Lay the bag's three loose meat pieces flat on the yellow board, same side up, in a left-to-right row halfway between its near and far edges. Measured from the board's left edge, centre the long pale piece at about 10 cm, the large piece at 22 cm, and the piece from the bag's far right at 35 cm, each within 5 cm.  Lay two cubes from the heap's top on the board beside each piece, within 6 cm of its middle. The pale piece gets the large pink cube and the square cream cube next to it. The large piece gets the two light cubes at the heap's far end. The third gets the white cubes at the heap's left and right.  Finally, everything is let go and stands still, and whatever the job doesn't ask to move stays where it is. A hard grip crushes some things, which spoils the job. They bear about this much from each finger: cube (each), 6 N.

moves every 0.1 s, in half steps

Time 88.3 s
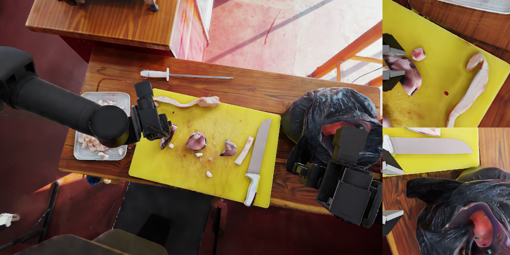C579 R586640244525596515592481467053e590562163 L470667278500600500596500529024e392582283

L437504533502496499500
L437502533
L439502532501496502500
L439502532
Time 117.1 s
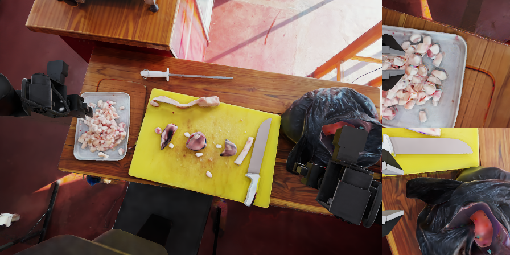C579 R586639244525596515592481467053e590562164 L400668294500600500599500515022e344566251

hold
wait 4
L497520499
L496542495
L496542489
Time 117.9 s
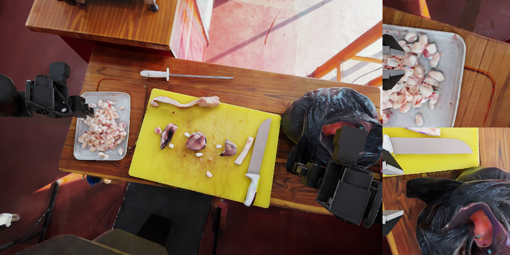C579 R586639244525596515592481467053e590562164 L400672294501600501599499515022e345567252

L498530488
L499522492
L501520491
L501512496
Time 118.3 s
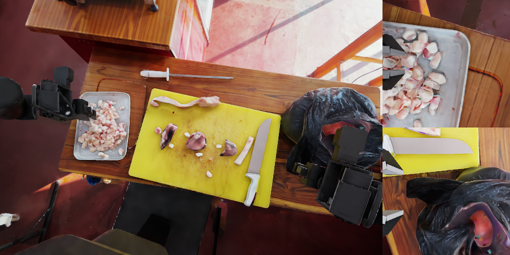C579 R586639244525596515592481467053e590562164 L400676293501600500599499515022e346569253

L503508501
L503504501499500503495
L501502497498500501495
L501502497498500501495
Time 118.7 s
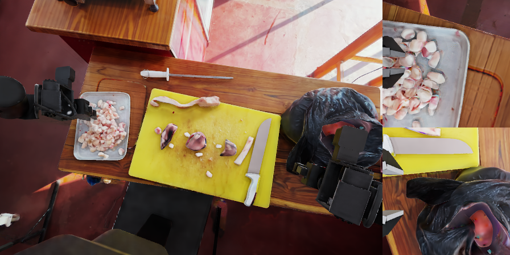C579 R586639244525596515592481467053e590562164 L400677293500600500599500515018e347569254

L501502497500500500495
L501500497500500500495
L501500497500500500495
L499502498498500501495
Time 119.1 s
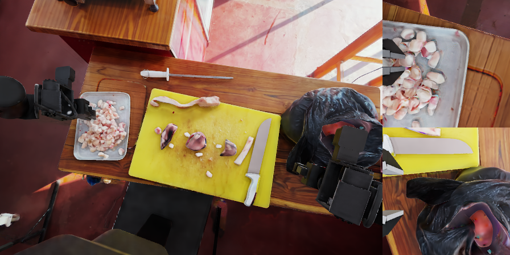C579 R586639244525596515592481467053e590562164 L400677293500600500599500515011e347569254

hold
hold
hold
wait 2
L501496504
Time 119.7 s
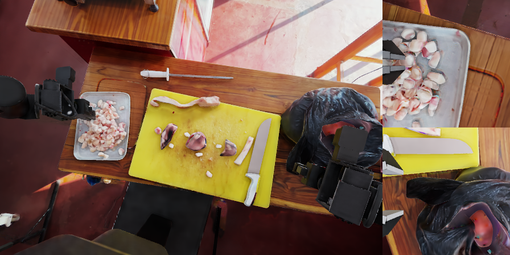C579 R586639244525596515592481467053e590562164 L400677293499600499599501515009e347569254

L503494510
L502482512
L502470512
L499452504
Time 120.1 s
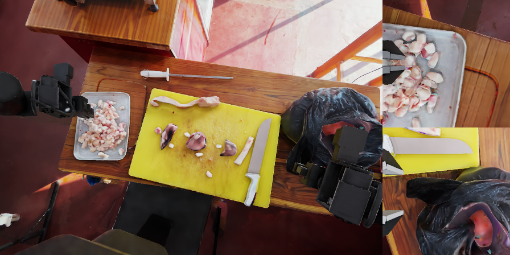C579 R586639244525596515592481467053e590562164 L400673294499600499599501515009e346568254

L501438497
L502458499
L503484503
hold
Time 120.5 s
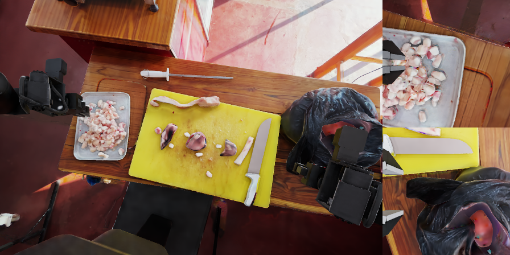C579 R586639244525596515592481467053e590562164 L400667294499600499599501515009e345566252

hold
L530498496501500497500
L561498493503498495500
L578500487500500494500
L573500485500500494500
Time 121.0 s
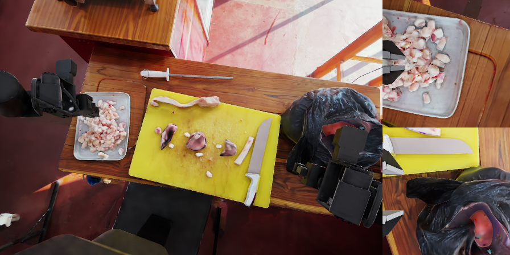C579 R586639244525596515592481467053e590562164 L411666293502600501599498516009e347568255

L573500485
L573500485501500496500
L575500484500502494500
L571500485500500494500
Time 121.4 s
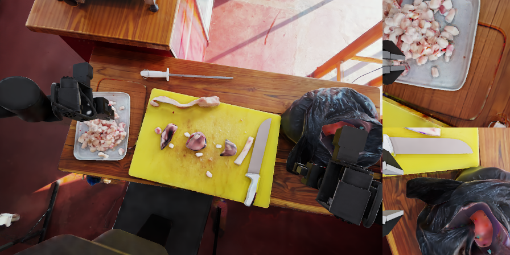C579 R586639244525596515592481467053e590562164 L425666291506600501598494517009e352572260

L573498487
L573498487501500496500
L576498488500500494500e533538519
L572498487500500494500e535542516
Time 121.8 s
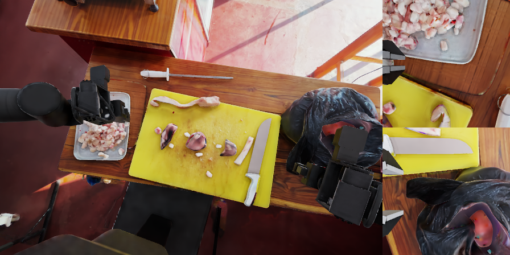C579 R586639244525596515592481467053e590562164 L440666288509600501598491517009e359578266

L574500488502500493500
L572500489
L573498487501500496500
L573498491500498494500
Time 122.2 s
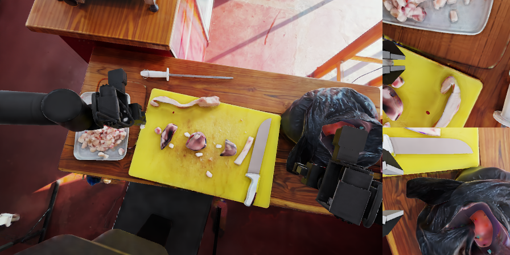C579 R586639244525596515592481467053e590562164 L453666286512599502598488517009e366584270

L571500492500498494500
L571500492
L570498490503500495500
L573498491503500495500
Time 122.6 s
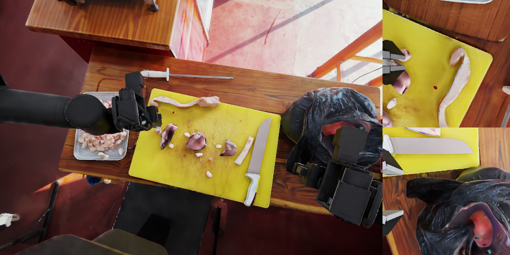C579 R586639244525596515592481467053e590562164 L469665284515599503597484518009e378590274

L570500490501498496500
L573500491502498493500e554532505
L571500492
L572500489501498496500
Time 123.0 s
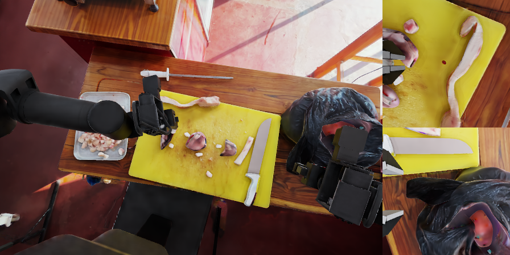C579 R586639244525596515592481467053e590562164 L483665282519598504596481519009e389596276

L573498491501498496500
L570498490501500496500
L571498492503498495500
L572498494503498495500
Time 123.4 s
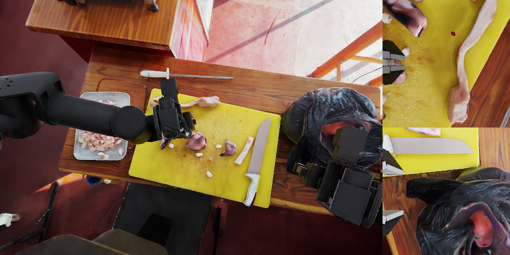C579 R586639244525596515592481467053e590562164 L498665280522597505596477519009e402599276

L570500490501500496500
L571500492501498496500
L571500492500498494500
L573498491502498493500
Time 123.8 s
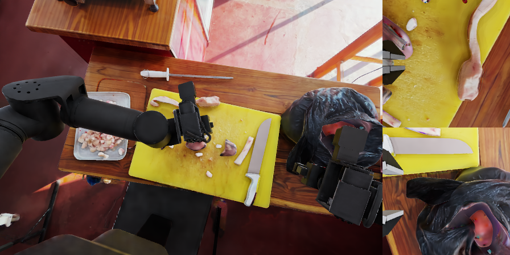C579 R586639244525596515592481467053e590562164 L512665277525597505595474519009e414601275

L571500492
L572502489501498496500
L562518490501498496500
L547530489
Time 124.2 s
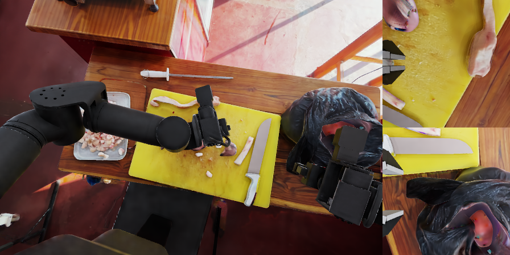C579 R586639244525596515592481467053e590562164 L526666275528596506594471520009e426602273

L526530489499500498500
L513528494
L504532499
L501530497
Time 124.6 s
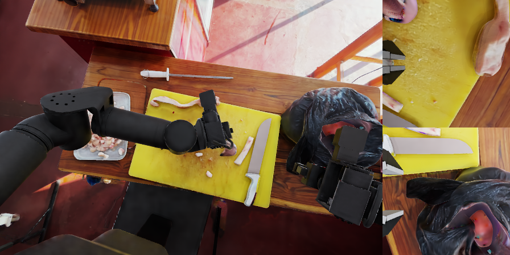C579 R586639244525596515592481467053e590562164 L528671274529595506593470520009e429604270

L501524497
L502518499
L502516499
L502514499
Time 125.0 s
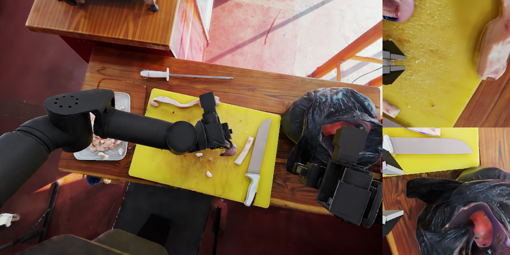C579 R586639244525596515592481467053e590562164 L528675274529596506593470520009e430605269

L500514500
L500512500
L501508504
L504504505
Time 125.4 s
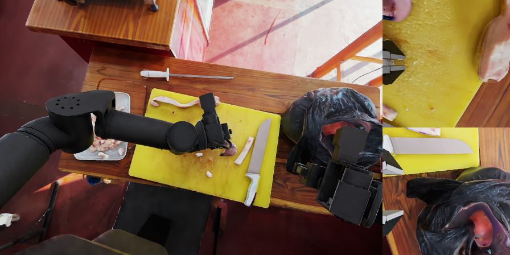C579 R586639244525596515592481467053e590562164 L528677274529596506593471520009e430605269

L502502506502500499508
L503500503500500500508
L503500501500500500506
hold
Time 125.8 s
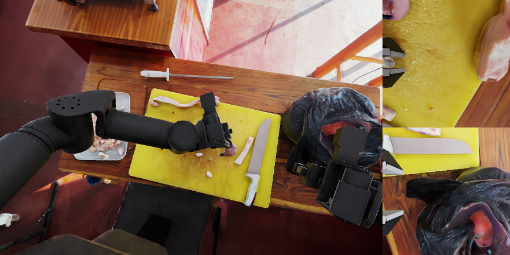C579 R586639244525596515592481467053e590562164 L529678275529596506594471520017e430605269

hold
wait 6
L497472505
L496444508
L487432506
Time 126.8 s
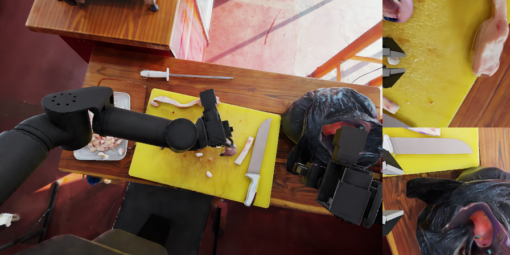C579 R586639244525596515592481467054e590562164 L528671276529596506594471520017e428603271

L477438501502502499500
L455458498503504501500
L441474494503506503500
L431486495504506505500
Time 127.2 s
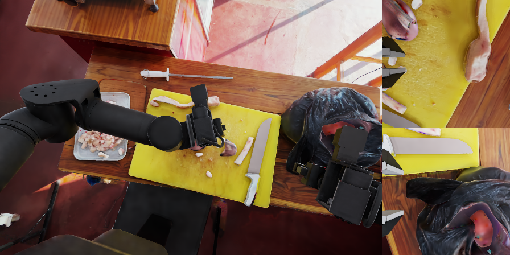C579 R586639244525596515592481467054e590562164 L520664276528596507594472518017e421601274

L431488495503508503500
L430490498503508503500
L430490500504508505500
L432490497504508505500
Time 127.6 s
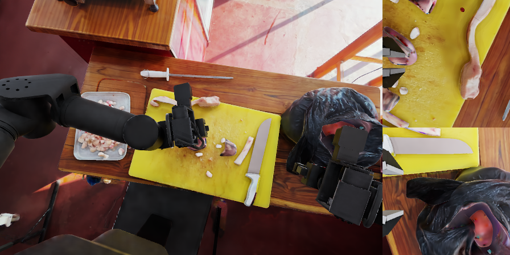C579 R586639244525596515592481467054e590562164 L505661276525596508596474512017e407599277

L432490497506508504500
L432490497504508505500
L432490497504508505500
L430490500504506505500
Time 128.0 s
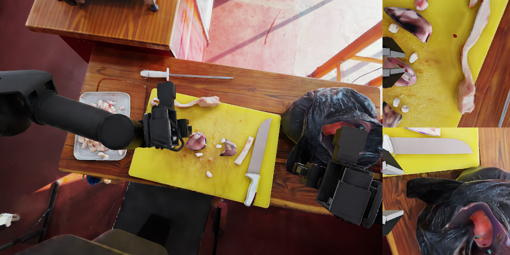C579 R586639244525596515592481467054e590562164 L493659276523597510597476507017e396596278

L429490496504508505500
L432490497504508505500e439466501
L432490497503508503500e441464498
L432488497503508503500
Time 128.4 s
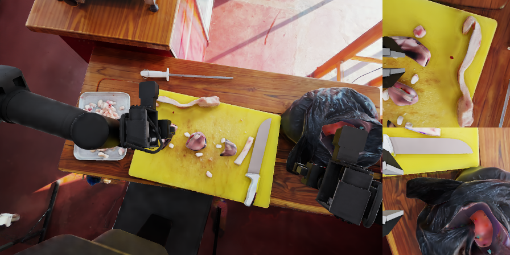C579 R586639244525596515592481467054e590562164 L478657276521597512598479501017e383590277

L430490498504506505500
L432488499504506505500
L432490497504508505500
L432488499503508503500
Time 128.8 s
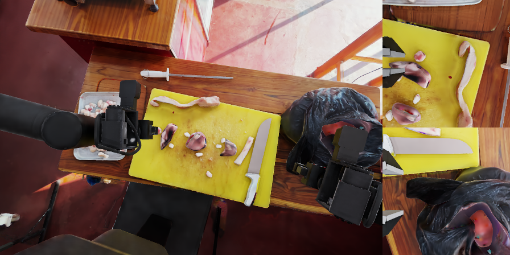C579 R586639244525596515592481467054e590562164 L464655276519597514598482496017e370584273

L432490497503506503500
L436490498504506505500
L446492496501506504500
L458492499501504502500
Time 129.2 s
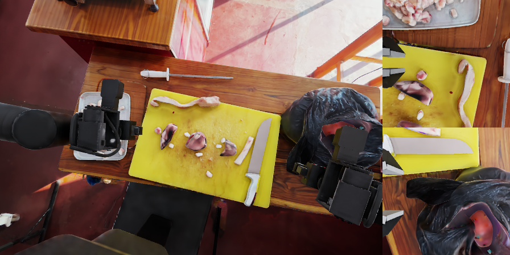C579 R586639244525596515592481467054e590562164 L452653276517597515598484492017e360578268

L476496497
L482496495501502502500
L480496496
L479496499503504501500
